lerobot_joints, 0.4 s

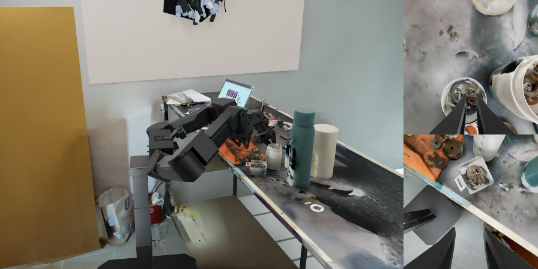R joints -152 64 115 -105 -125 2 89, 451 -277 164, 30 30 -90, 70 -71 0, 36. L joints 109 -7 -88 79 102 38 -65, 651 -94 72, 47 -33 -82, -57 -82 0, 12. Torso joints 120. Base. Camera 77 -1732 756, 13 93 -34, 99 -13 0
{"right_j1.pos": -152.2, "right_j2.pos": 63.8, "right_j3.pos": 115.0, "right_j4.pos": -104.7, "right_j5.pos": -125.1, "right_j6.pos": 2.1, "right_j7.pos": 88.6, "right_grip.pos": 36, "left_j1.pos": 109.1, "left_j2.pos": -6.7, "left_j3.pos": -87.6, "left_j4.pos": 78.6, "left_j5.pos": 101.7, "left_j6.pos": 38.1, "left_j7.pos": -65.2, "left_grip.pos": 12, "t1.pos": 120.0, "forward.pos": 0.0, "left.pos": 0.0, "turn_left.pos": 0.0}

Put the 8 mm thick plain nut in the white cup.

{"right_j1.pos": -152.2, "right_j2.pos": 63.8, "right_j3.pos": 115.0, "right_j4.pos": -104.7, "right_j5.pos": -125.1, "right_j6.pos": 2.1, "right_j7.pos": 88.6, "right_grip.pos": 36, "left_j1.pos": 108.6, "left_j2.pos": -6.7, "left_j3.pos": -87.6, "left_j4.pos": 78.5, "left_j5.pos": 101.5, "left_j6.pos": 38.3, "left_j7.pos": -64.5, "left_grip.pos": 5, "t1.pos": 120.0, "forward.pos": 0.0, "left.pos": 0.0, "turn_left.pos": 0.0}
